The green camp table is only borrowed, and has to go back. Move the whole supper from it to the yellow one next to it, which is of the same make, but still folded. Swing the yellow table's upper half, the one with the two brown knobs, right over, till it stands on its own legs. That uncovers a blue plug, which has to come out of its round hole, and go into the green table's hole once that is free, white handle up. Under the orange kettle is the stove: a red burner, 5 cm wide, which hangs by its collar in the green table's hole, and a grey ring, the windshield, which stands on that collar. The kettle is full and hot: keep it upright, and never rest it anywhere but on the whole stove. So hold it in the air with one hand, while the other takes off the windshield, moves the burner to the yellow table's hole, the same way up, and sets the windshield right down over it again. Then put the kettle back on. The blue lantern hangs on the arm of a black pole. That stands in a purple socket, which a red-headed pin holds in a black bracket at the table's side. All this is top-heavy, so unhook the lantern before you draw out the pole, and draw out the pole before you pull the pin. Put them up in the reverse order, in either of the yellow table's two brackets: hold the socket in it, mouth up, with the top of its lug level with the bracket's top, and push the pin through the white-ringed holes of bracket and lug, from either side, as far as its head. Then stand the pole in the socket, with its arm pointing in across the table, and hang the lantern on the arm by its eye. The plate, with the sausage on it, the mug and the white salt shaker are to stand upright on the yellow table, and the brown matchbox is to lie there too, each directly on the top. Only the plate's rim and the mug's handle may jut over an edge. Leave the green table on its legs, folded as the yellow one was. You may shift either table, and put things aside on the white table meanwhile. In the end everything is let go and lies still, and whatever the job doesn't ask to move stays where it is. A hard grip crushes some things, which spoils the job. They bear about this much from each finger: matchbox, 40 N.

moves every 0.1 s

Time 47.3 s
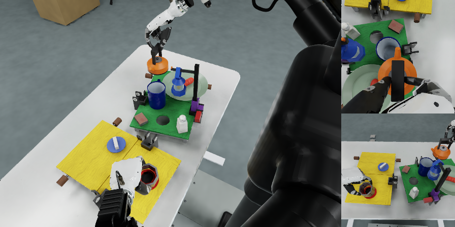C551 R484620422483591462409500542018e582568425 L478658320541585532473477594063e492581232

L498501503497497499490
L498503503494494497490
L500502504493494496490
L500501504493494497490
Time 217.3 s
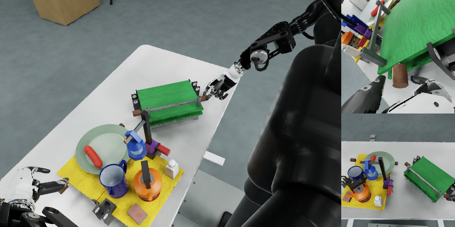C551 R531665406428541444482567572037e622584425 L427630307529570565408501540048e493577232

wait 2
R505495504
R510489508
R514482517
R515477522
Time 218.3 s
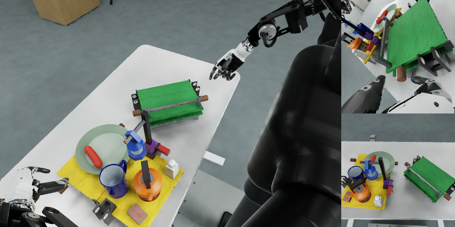C551 R539650421429541442482568571037e630570420 L427630307529570565408501540048e493577232

R502478527
R501485519
R500492509
R499496505
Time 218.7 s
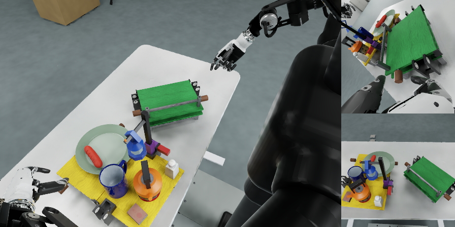C551 R539645427429541443482567572037e631568419 L427630307529570565408501540048e493577232

R499498502
R499498502
R499498501
R499498501
R499498501
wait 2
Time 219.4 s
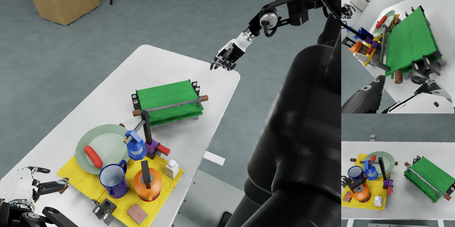C551 R539645428429541444482567572037e631568419 L427630307529570565408501540048e493577232

hold
hold
hold
hold
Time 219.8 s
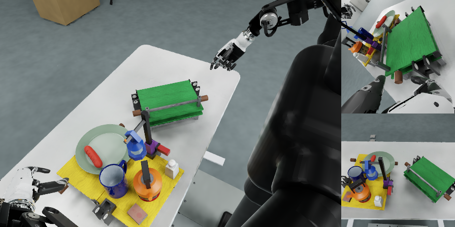C551 R539645428428541444482567572038e631568419 L427630307529570565408501540048e493577232

hold
hold
hold
hold
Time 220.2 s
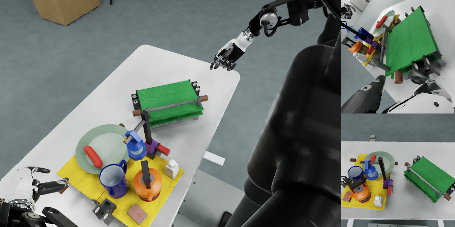C551 R539645428428541444482567572038e631568419 L427630307529570565408501540048e493577232

hold
hold
hold
hold
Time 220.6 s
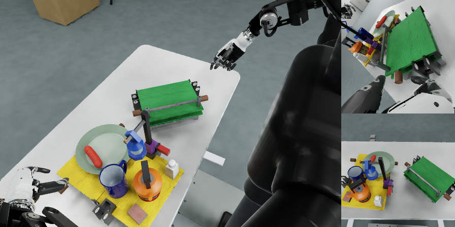C551 R539645428428541444482567572038e631568419 L427630307529570565408501540048e493577232

done
